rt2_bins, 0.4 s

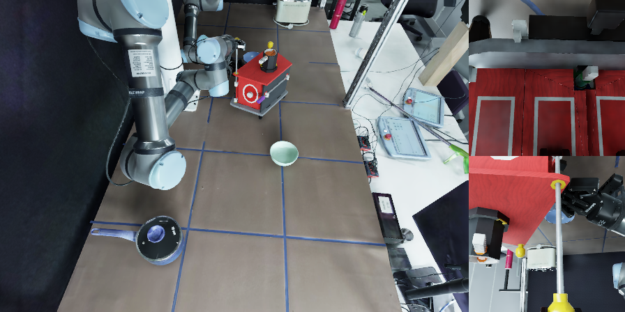R 344 -100 414, 26 88 -40, -96 28 0, 28. L 384 9 158, 80 -55 -26, 56 83 0, 17. Camera 404 -1125 1024, -3 57 -82, 100 7 1

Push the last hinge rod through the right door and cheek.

0 128 128 123 128 128 128 255 128 128 128 128 128 128 255
